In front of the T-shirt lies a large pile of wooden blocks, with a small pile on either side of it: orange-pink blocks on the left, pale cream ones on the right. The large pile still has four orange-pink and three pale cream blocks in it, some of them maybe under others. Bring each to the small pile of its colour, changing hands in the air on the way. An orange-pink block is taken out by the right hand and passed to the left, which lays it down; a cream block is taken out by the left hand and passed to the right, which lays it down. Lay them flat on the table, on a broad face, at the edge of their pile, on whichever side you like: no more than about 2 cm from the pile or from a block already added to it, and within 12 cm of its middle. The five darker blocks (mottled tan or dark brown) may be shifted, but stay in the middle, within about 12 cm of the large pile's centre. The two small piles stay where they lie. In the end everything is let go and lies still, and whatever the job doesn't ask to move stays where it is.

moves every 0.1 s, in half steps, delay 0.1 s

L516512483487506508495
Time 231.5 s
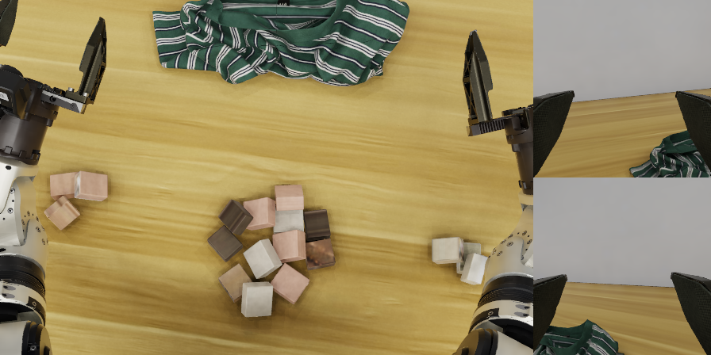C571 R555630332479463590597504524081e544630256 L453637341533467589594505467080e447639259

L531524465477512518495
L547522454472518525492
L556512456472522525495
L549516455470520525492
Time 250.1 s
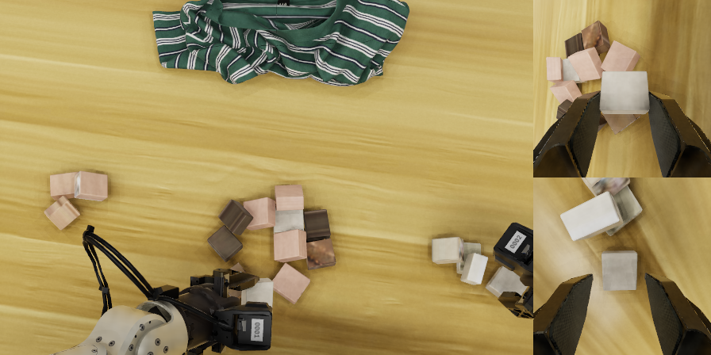C571 R566685285482596521564496577040e566622235 L498682282555577531496540408033e433638248

R471444509526502520500 L502450510464488479490
R459452511530502523500 L502462512462488478490
R456456513532504523500 L504468512462488478490
R451460512534504523500 L504472513462488478490
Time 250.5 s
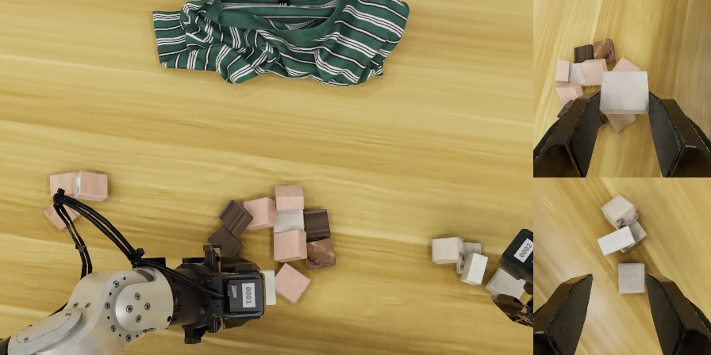C571 R561678284471590532566494575040e568620227 L499674282562576518505519402033e433637250

R449462512534504523500 L502476514460488478490
R447462513536502522500 L503476516460488478490
R447464513536504522500 L504474513460488478490
R447464513534504523500 L502474514460488478490
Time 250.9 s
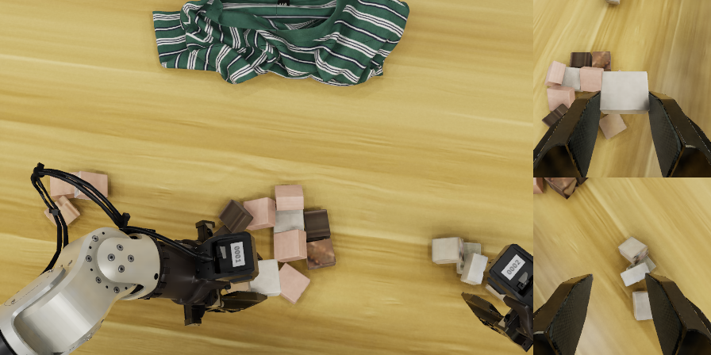C571 R552674284461578548569490572040e567621219 L500671284571570505513494401033e435638251

R447464511534504523500 L502474514460488476490
R447464509534502523500 L502476514460488476490
R448468504532502523500 L504474513460488476490
R448468504532502523500 L504472513460488478490
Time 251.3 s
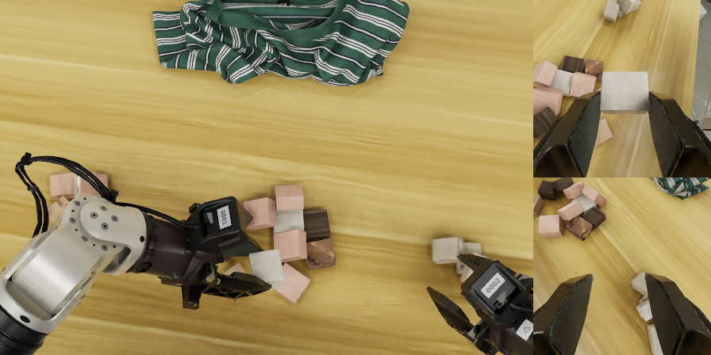C571 R543669285453562562572486568040e564624213 L501667285579560494517469406033e437638254

R448468504532502523500 L502472514460488478490
R447470500532502521500 L502472512460488476490
R449470500532502521500 L502474514460488476490
R447474497532502521500 L504472513460488476490
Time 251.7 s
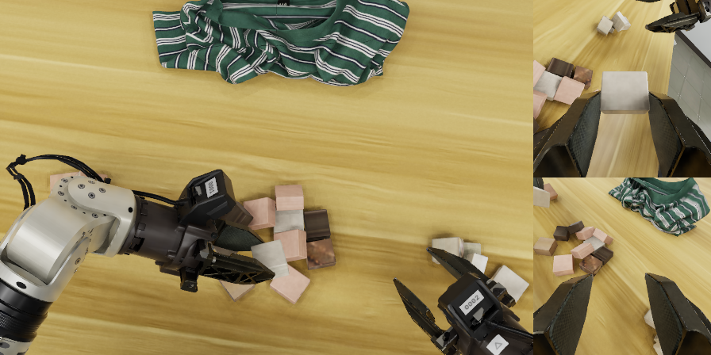C571 R533664286446540574575484564040e559630209 L501663287588546486517443420033e440638256

R447476497530502521500 L504470513460488476490
R446478493530502521505 L502470514458488477490
R446476493528502522505 L504470513458490477490
R446478491528502524500 L504470513460490476490
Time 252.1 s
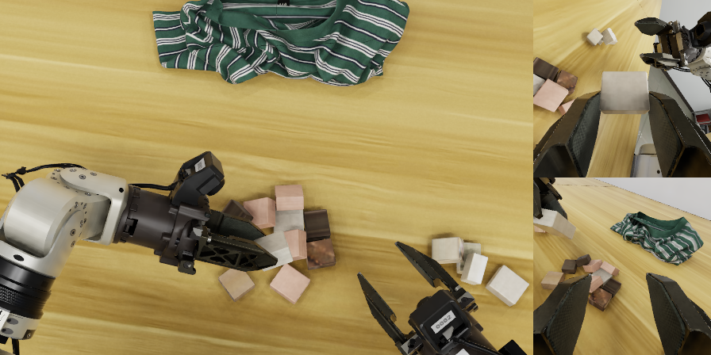C571 R524659287444518581579482559044e552634207 L502659289594531482514423438033e442638259

R446478491528502522500 L504470513460490476490
R462486490519500515500 L502476510473492482490
R464488490516500514500 L502478510475492484490
R466488491516500514500 L504476510477492483490
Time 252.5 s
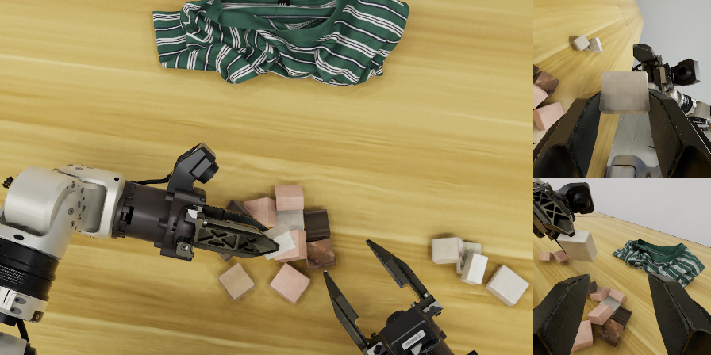C571 R518657286444502583581482555045e546638207 L503657290597519483509412453033e444637260

R462486492517500516500 L504476510477494483490
R474492492512498510500 L502480510486496488490
R476492492510498509500 L501482508488496490490
R478492491508500509500 L503482508488496490490
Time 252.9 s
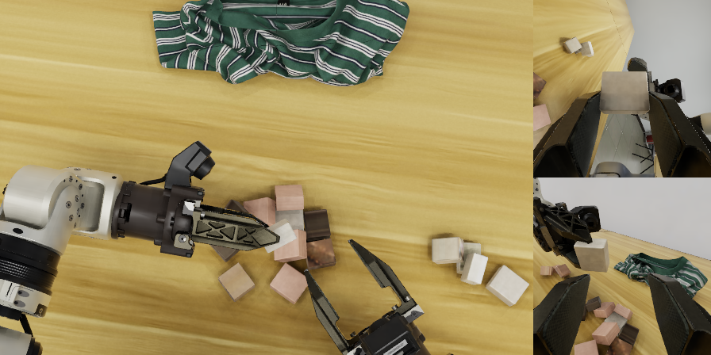C571 R514655286445491583583482553045e542641208 L503655291598511484505407465034e445637261

R474492492508500511500 L503480508488496488490
R476492492508500511500 L503482508488496490490
R476494492508500509500 L503482508488496490490
R476492492508500509500 L503482508488498490490
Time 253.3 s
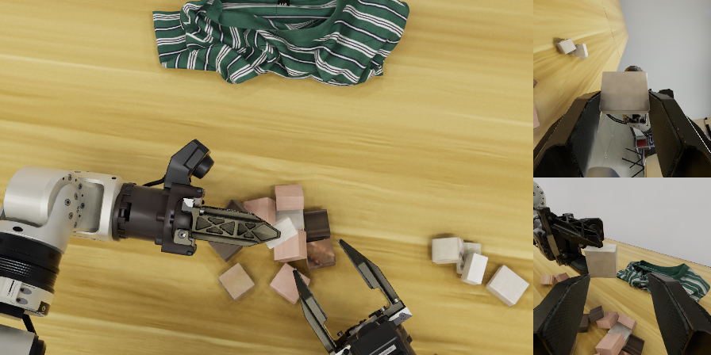C571 R511653286446485583584483552045e540642209 L503654291599506486502404471034e446637261

R481494493507498507500 L501484508490498491490
R485496494503498506500 L501486506495498493490
R489498494 L501488504
R489498494 L503488504
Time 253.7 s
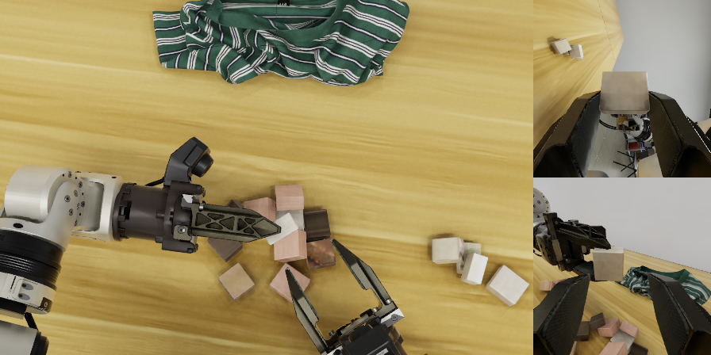C571 R510653286446481582584483551045e538642210 L503653292599503487500403476034e446637262

R491498493 L500490502
R491500493 L500490502
R493498495 L500492502
R495498497 L500496502
